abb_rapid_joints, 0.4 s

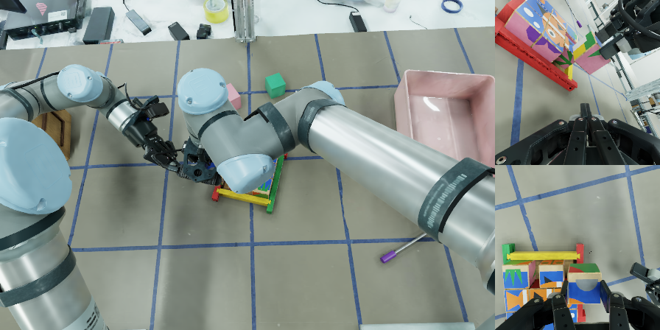R joints 121 -65 93 -122 -88 -135, 477 79 123, 2 7 -100, 24 97 8, 45. L joints -80 -134 -81 -118 57 110, 500 182 71, -64 -68 -36, -62 17 77, 1. Camera 177 -20 801, 41 3 -91, -2 -100 -4
T_ROB_R: MoveAbsJ [120.5,-65.4,93.5,-122.2,-87.6,-135.3], vmax, fine, tool0;
T_ROB_R: g_MoveTo 44.9;
T_ROB_L: MoveAbsJ [-79.6,-134.4,-81.3,-118.3,57.1,109.7], vmax, fine, tool0;
T_ROB_L: g_MoveTo 0.6;

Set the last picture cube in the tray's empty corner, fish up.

T_ROB_R: MoveAbsJ [121.9,-63.8,90.9,-118.1,-91.2,-133.0], vmax, fine, tool0;
T_ROB_R: g_MoveTo 5.4;
T_ROB_L: g_MoveTo 0.4;
